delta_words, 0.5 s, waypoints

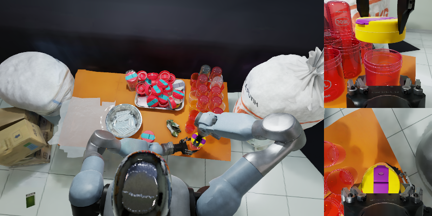R 225 1232 344, 0 100 0, -54 0 -84, 82. L 232 1341 340, 91 34 22, 24 0 -97, 71. Camera 1387, 0 91 41, 100 0 0

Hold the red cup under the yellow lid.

R left 4 down 40 near 7 tipaway 0 close 40 L right 0 tipaway 0 close 41
